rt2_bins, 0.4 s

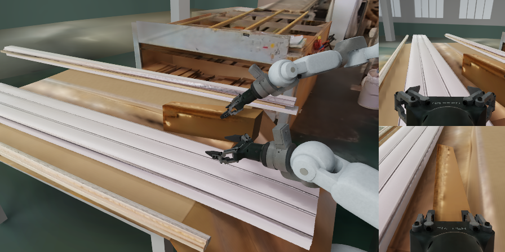R 652 -50 114, 70 16 -70, 24 -97 1, 49. L 549 211 158, 95 -16 -26, -16 -99 2, 102. Camera 261 825 626, 46 -73 -51, -85 -53 0

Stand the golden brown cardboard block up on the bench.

0 117 113 136 92 119 153 225 101 150 128 102 138 120 0
